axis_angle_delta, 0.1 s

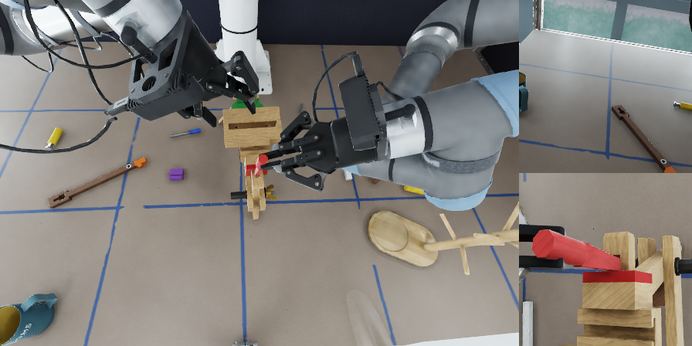R 546 -12 383, 0 44 -90, -1 -90 -44, 78. L 634 46 369, -3 -87 -49, -99 -4 15, 15. Camera 807 5 703, -41 7 -91, 6 100 5

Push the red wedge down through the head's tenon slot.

right position: 0.0 0.0 0.0; gripper: 7.8
left position: 0.1 0.0 -0.2; rotation: 0.84 0.26 0.47 2.2; gripper: 0.0
